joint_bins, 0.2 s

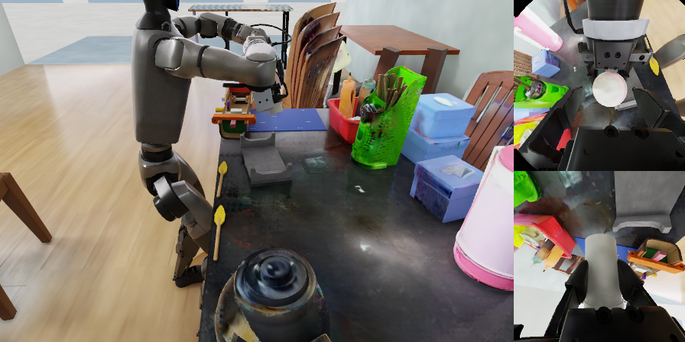R joints -82 -63 61 -32 -88 -65 28, 281 -55 177, 51 29 -81, -81 46 -35, 33. L joints -99 51 -90 7 -47 -6 -50, 276 -33 221, -11 -74 -67, -82 45 -36, 74. Camera -124 -886 519, 33 78 -54, 92 -39 0

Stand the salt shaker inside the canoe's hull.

128 128 128 128 126 128 126 0 129 127 128 129 129 128 129 230
